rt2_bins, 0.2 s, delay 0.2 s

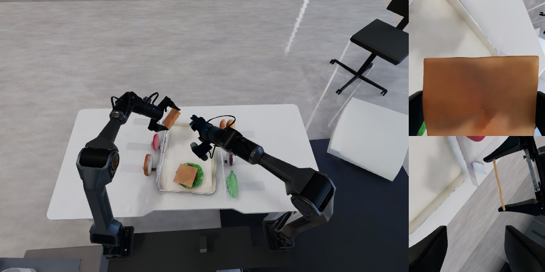R 348 -3 245, 64 44 -63, 31 60 74, 50. L 454 108 170, 20 -63 -75, 58 -54 61, 93. Camera -128 -2 959, 53 -3 -85, -4 -100 1

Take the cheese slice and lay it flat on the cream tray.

0 141 140 131 110 114 143 146 124 126 133 119 136 137 75
